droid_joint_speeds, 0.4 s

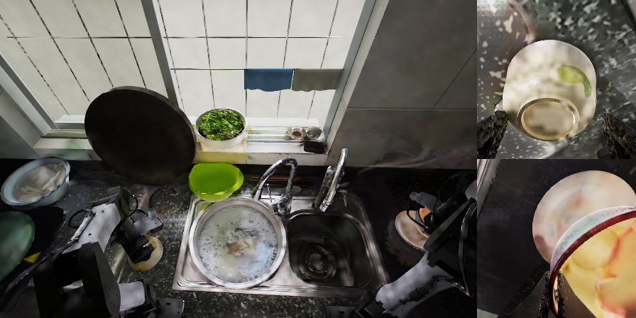R joints -46 106 85 -67 1 -80, 244 -561 114, 1 -4 -100, 55 -83 4, 9. L joints 23 74 43 -60 0 65, 170 380 66, -2 -1 -100, -68 -74 2, 93. Camera -110 24 832, 67 4 -74, 4 -100 -2

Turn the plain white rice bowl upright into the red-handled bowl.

[0.05, 0.02, -0.21, 0.21, 0.01, 0.06, 1.00, -0.01, 0.02, -0.05, 0.16, -0.03, 0.01, 0.00]
